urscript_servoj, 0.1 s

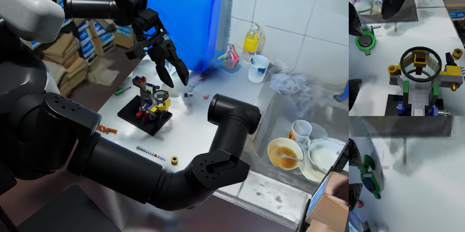R joints -55 -54 58 -85 107 -49 -7, 572 -238 78, 45 44 -77, -49 85 20, 24. L joints -77 22 -83 -57 -16 -43 -48, 534 -48 142, 4 -57 -82, -19 80 -57, 62. Camera -143 -708 1068, 46 46 -76, 71 -70 0
servoj([-0.9683, -0.9366, 1.0181, -1.4863, 1.8611, -0.8624, -0.1228]) # right
rq_move(188) # right
servoj([-1.3426, 0.3788, -1.4465, -0.9925, -0.2810, -0.7477, -0.8369]) # left
rq_move(84) # left

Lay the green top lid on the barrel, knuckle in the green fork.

servoj([-0.9705, -0.8970, 1.0256, -1.4418, 1.8882, -0.8494, -0.1309]) # right
rq_move(185) # right
rq_move(85) # left
